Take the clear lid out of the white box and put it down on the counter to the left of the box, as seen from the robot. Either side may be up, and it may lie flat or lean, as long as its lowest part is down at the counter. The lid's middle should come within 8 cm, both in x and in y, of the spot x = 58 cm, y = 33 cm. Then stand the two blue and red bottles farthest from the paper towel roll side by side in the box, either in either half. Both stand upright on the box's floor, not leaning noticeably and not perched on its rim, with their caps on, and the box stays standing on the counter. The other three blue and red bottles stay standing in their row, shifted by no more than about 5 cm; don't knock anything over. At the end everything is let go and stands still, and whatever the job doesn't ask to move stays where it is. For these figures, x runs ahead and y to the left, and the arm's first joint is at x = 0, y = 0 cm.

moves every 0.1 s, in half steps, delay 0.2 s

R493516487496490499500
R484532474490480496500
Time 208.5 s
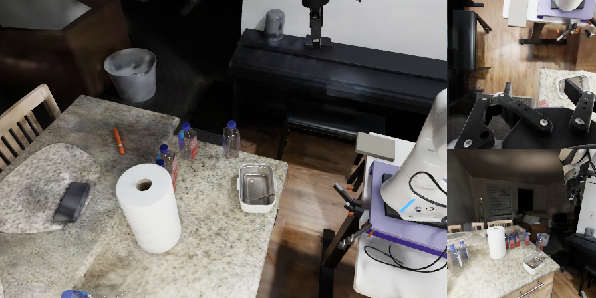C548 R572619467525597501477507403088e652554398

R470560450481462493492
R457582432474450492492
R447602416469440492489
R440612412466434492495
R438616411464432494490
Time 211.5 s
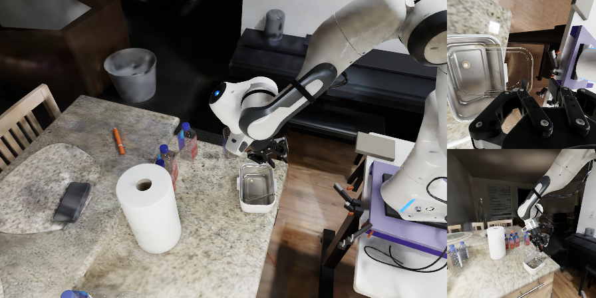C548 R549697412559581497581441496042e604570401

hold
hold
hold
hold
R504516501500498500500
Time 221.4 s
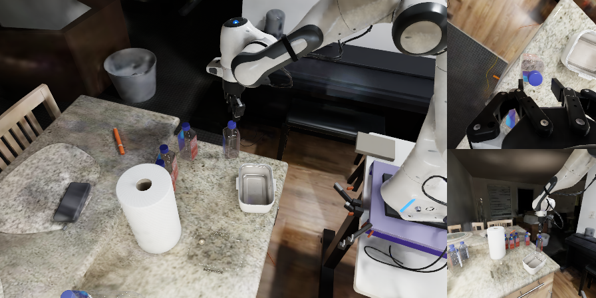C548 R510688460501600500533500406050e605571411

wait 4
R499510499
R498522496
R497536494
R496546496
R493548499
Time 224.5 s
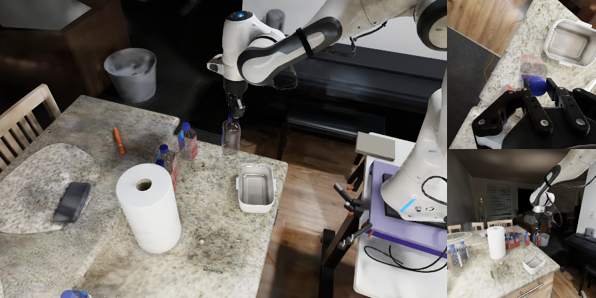C548 R510677443498600498525498403033e614565406

R588478358506528497490
R580486369507526501490
R575492378509524503490
R563492402507520504490
R552490425507516504490
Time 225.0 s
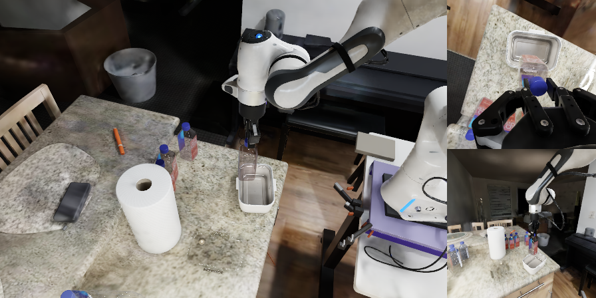C548 R523677414502600497510497401033e626558398

R536482462507512504490
R524478489507508504490
R514474505507506504490
R509472511507504504490
R507472510507504504490
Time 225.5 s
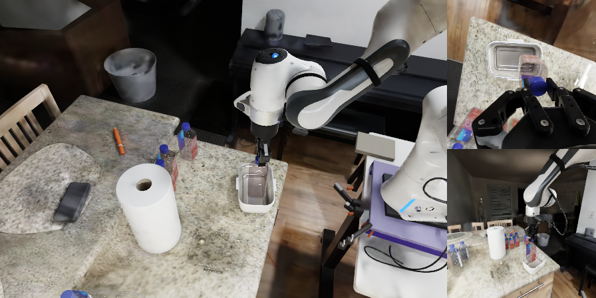C548 R529680400502600497503497400033e632557395

R507474510507504504490
R507476507504504504490
R507482504
R507492501
hold
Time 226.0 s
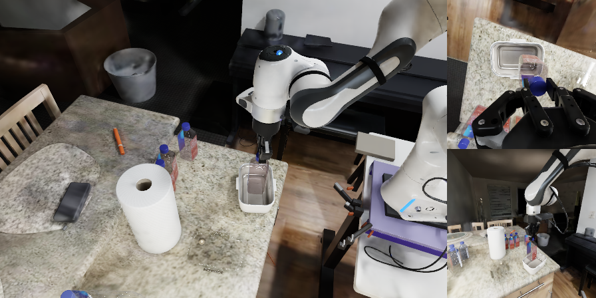C548 R530677402500600500501500400033e634556395

R501504499
R499504499
R496504499
R494502500
R494502500
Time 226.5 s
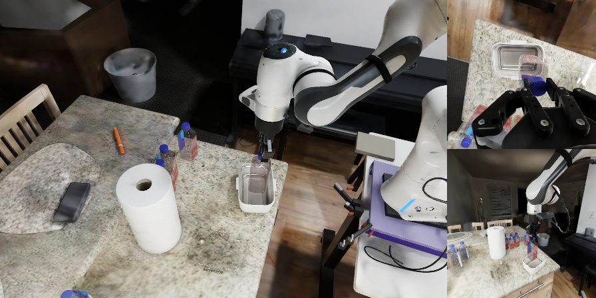C548 R531676402500600500501500400033e636556395

R494502500
R494502500
R494502500
R494502500
R496522499
R497540494
R496562496
R498580496
R503584497
R506580497
R506562497
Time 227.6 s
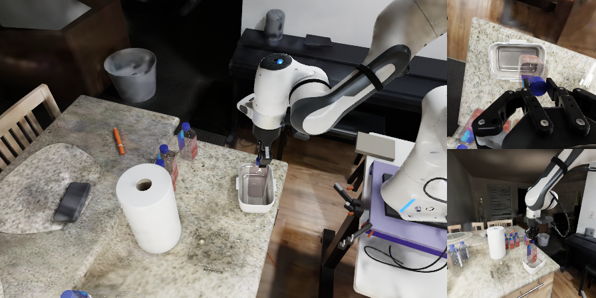C548 R530684401500600500501500400033e631557395

R503548497
R503532497
R503522497
R506514497
R506510497
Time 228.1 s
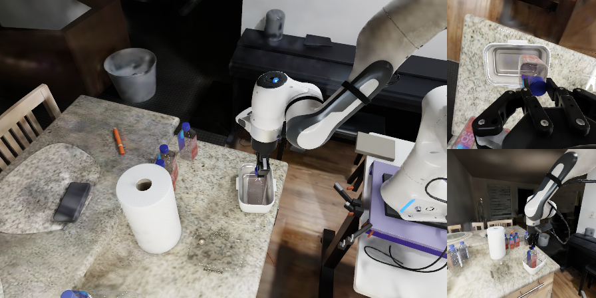C548 R530695401501600500501500400033e624559396

R507504496499500501522
R507500496499500501522
R507500496499500501522
R510500496500500500514
R511482497500500500505
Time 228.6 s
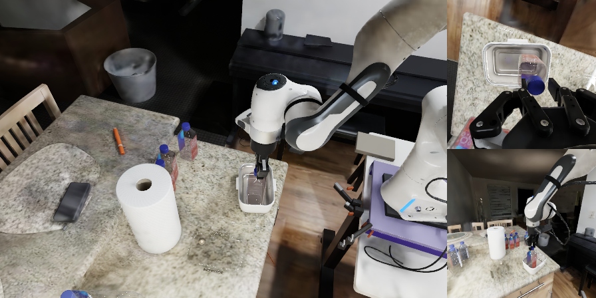C548 R530696402500600500501500400045e623559396

R513464495
R499436510500504500500
R488416524500506500500
R453434558501510501500
R426464587500514503500
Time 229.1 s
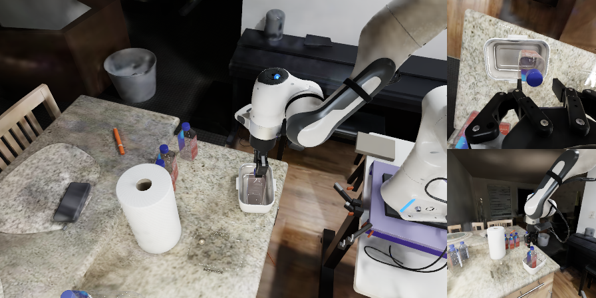C548 R527690402498600500500500400054e625559396

R407498607500516503500
R393522616500518503500
R383536615499516501500
R374540612500516503500
R368540609499514504500
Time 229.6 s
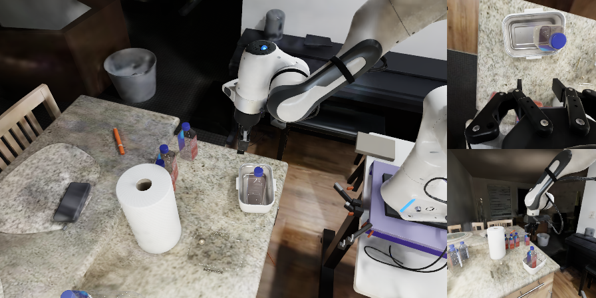C548 R513681418491600502490501401054e621560398

R367538608497516506500
R364536608496516507500
R366536610496516507500
R371534604494514506500
R379534598494514506500
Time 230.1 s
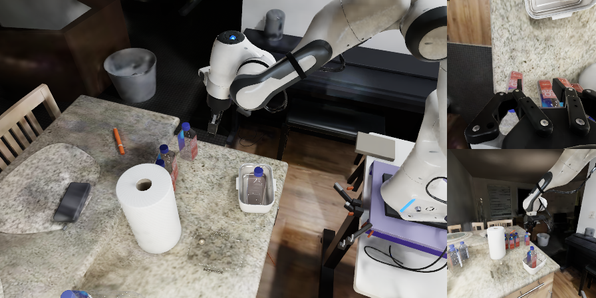C548 R490683439484599506479503402054e604571404

R397534579494512503500
R415532563493510502500
R444528538493506499500
R468524519494504497500
R486520506493502496500
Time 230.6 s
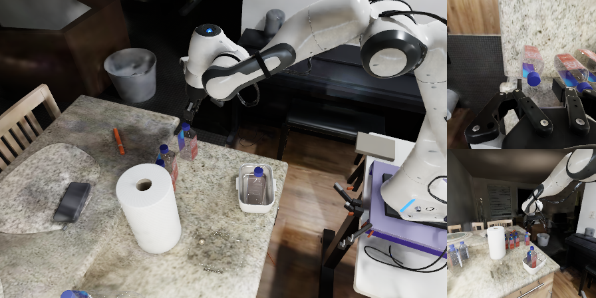C548 R471685455479597509471502404054e591584411

R497518500493502496500
R501518499493502496500
R504518498493502496500
R504516498493502496500
R503512500
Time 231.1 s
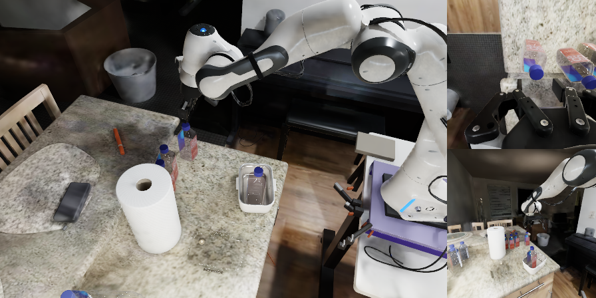C548 R468686457479597508470502405054e588588412

R500506500
hold
hold
R500498497
hold
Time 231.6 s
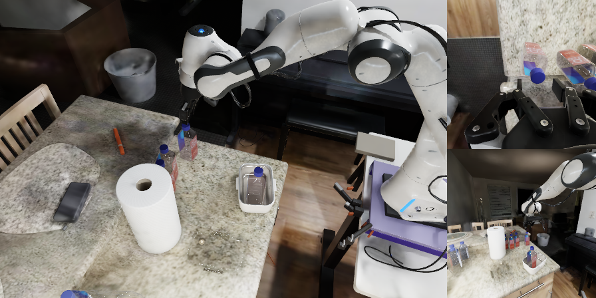C548 R468688457481598506469500405054e587590413

hold
hold
hold
hold
hold
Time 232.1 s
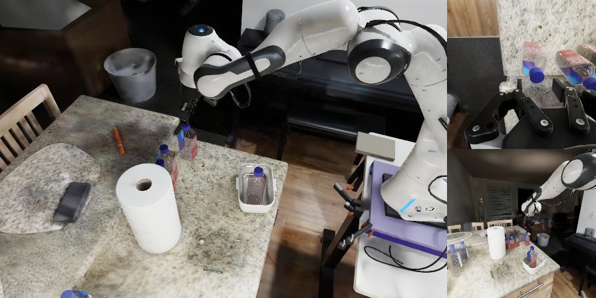C548 R468688457481598506470500405054e587590413

hold
R501512496
R498522493
R496536493
R491546495
R487548499
R483544503
R480534506503502506500
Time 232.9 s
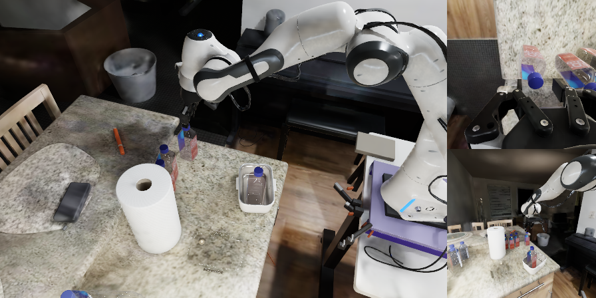C548 R469692456483598505470499405054e586591413

R479526508504502507500
R479518508504500507500
R480512506503500506500
R480508506503500506460
R482506505503500506460
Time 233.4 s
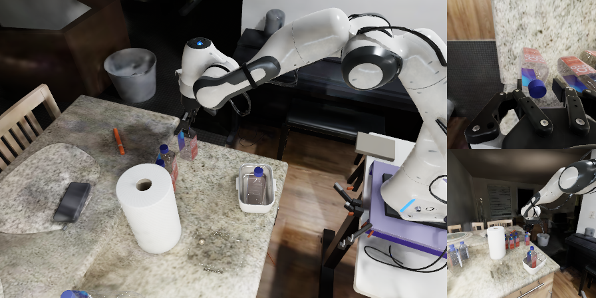C548 R468698456483598505470499405054e585594414

R483506506503502506460
R485506505503502506460
R485504505503502506468
R485504505503502506469
R486480506503500506469
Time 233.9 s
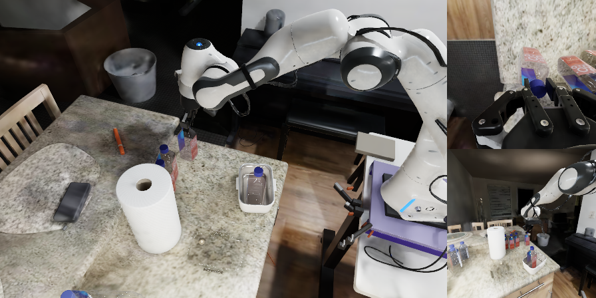C548 R468698456483598505470499405032e584595414

R490454504
R515414490503496503471
R539376479501492501471
R585364454501484501471
R631366432501478499490
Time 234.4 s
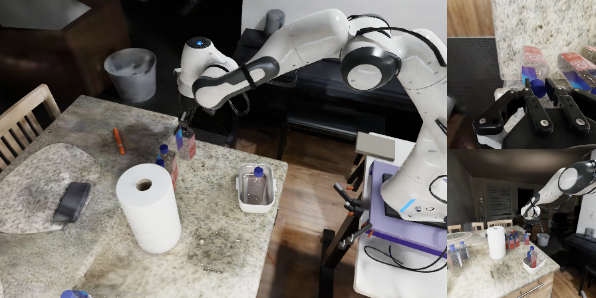C548 R466696456480598505470499404029e586593413

R672388412501474496490
R691408403501472496490
R703430400503470497490
R704446401503470500490
R705464403503470500490
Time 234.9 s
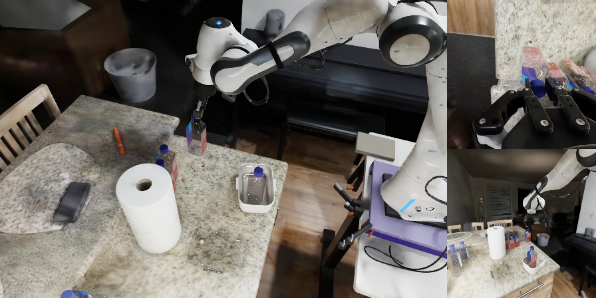C548 R482679446480598502483498401029e600575409

R704476404504472501490
R696488407503474503490
R687494410503476506490
R659494425503480506490
R633490439502482507490
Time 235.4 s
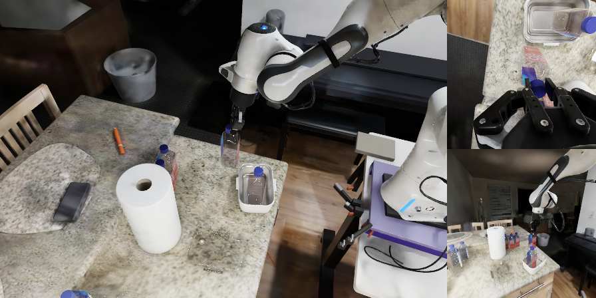C548 R511677430482598499500499400029e623560401

R591484459502488507490
R556478476502494507490
R532476486502496507490
R518478492500498506490
R514480494
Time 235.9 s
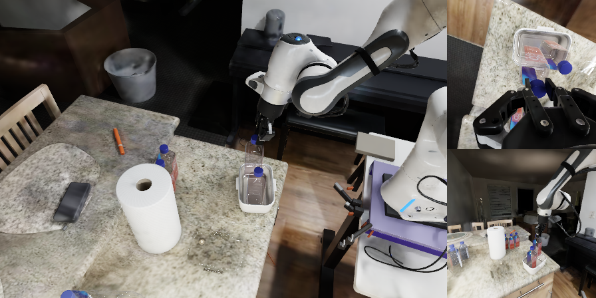C548 R529679421482598498508499400029e638555397

R513482493
R513482493
R511486494
R508490497
R503496500
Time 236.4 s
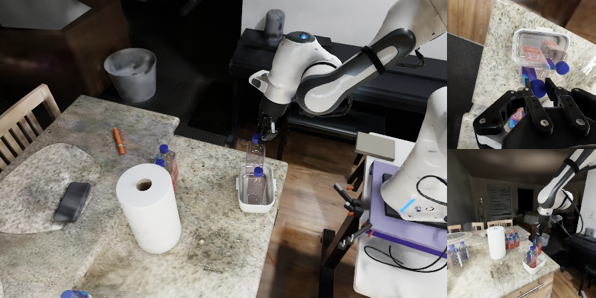C548 R530677421480598498509500400029e641555396

R500502503
R497504503
R496504502
R496504502
R494504500
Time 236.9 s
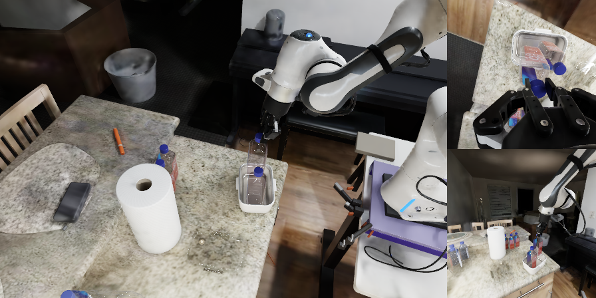C548 R532676420480598498509500400029e643555396

R496504502
R496504502
R496504502
R496502502
R494502500
R494500500
R494498500
R496498502
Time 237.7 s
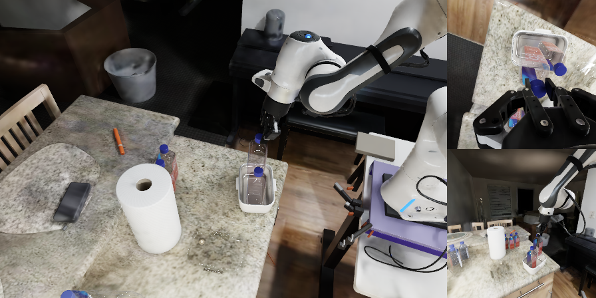C548 R532677420480598498509500400029e643555396

R496498502
hold
hold
hold
hold
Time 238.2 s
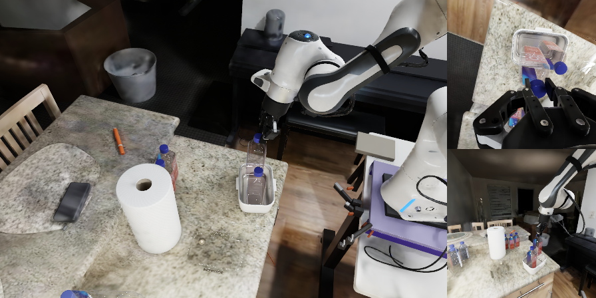C548 R531676420480598498509500400029e642555396

hold
R510500504
R519502507
R519508507
R518514504
R517526500
R516536498
R511556500
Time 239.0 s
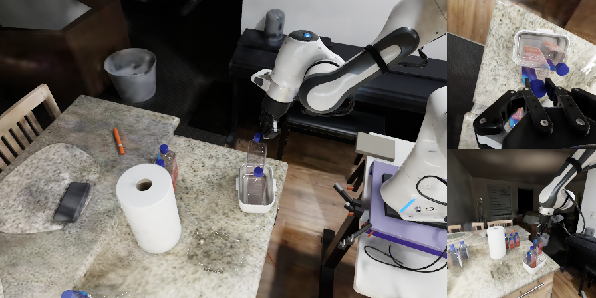C548 R531677421480598498509499400029e642555397

R510574498
R510580498
R508580497
R507566498
R507550498
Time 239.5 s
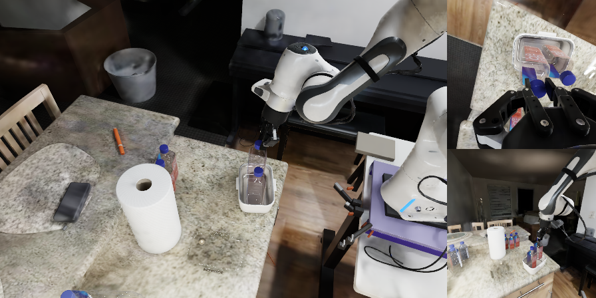C548 R532687422480598497509499400029e636556398

R507534498
R506524497
R507516496
R507510496
R507504496501500501525
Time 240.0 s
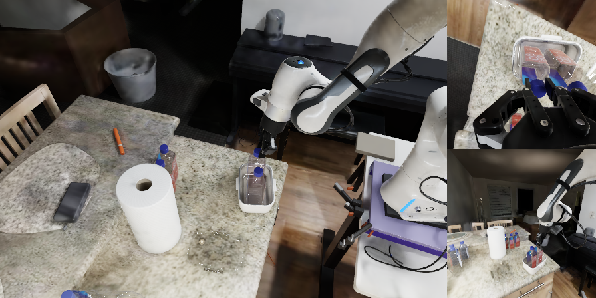C548 R532696422481598497509499400029e629558399

R507500496501500501525
R507498496501500501525
R511502494501500501517
R515482495500500500508
R517464494
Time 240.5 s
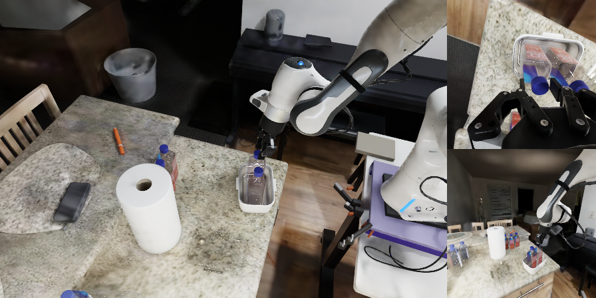C548 R531696422479598498509500400050e629558399

R528426496500500497506
R542396499500500494506
R575392508500500494522
R604400519500502494518
R615430521501502493524
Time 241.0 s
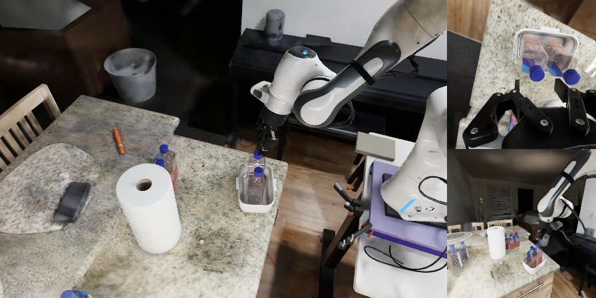C548 R530685422477597498510500400062e636556398

R617456520503502491515
R592484510503500491507
R569502505503500491500
R551514502503498491500
R541518503503498491500
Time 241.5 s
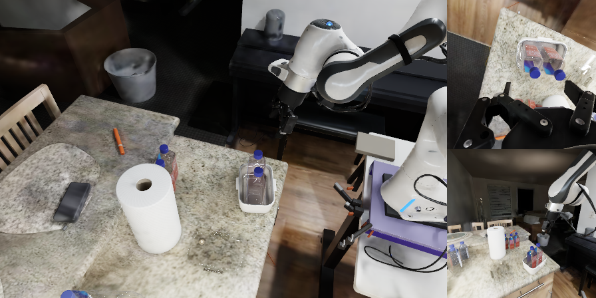C548 R541670425476597497508499400088e656554394

R537520505503498491500
R536518506503498491500
R531514505503500491500
R521506504
R510500501
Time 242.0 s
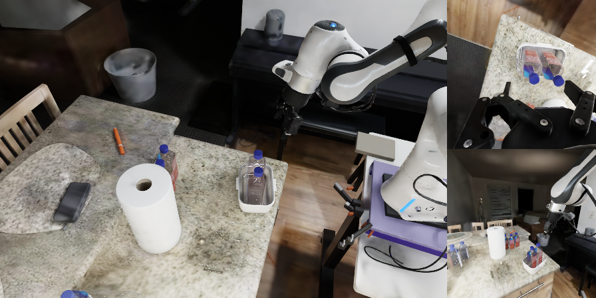C548 R545672425478598497509499400088e658554394

R503498497
R498498496
R497500497
hold
hold
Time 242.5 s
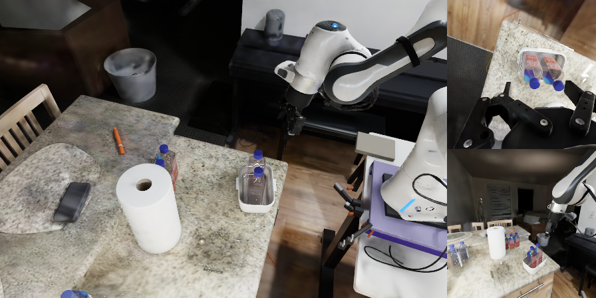C548 R547672425480598498509500400088e659554393

hold
hold
hold
hold
hold
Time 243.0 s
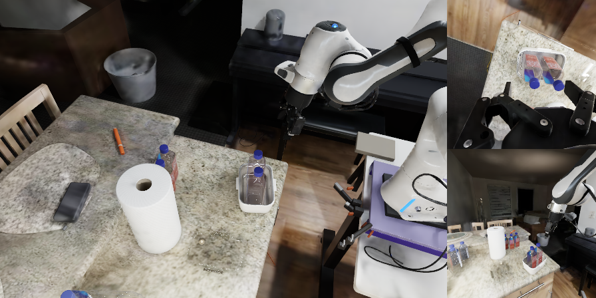C548 R547672425480598498509500400088e659554393

hold
hold
hold
hold
hold
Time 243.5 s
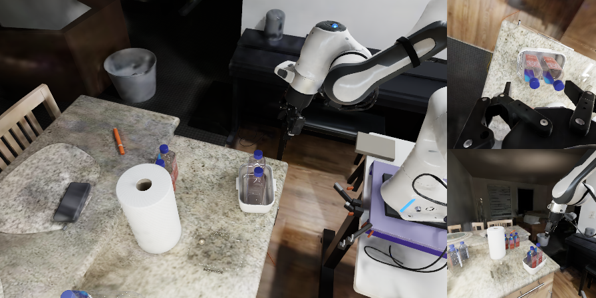C548 R547672425480598498509500400088e659554393

hold
hold
hold
hold
hold
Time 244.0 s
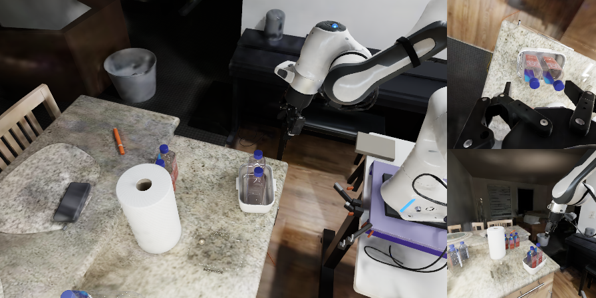C548 R547672425480598498509500400088e659554393

done
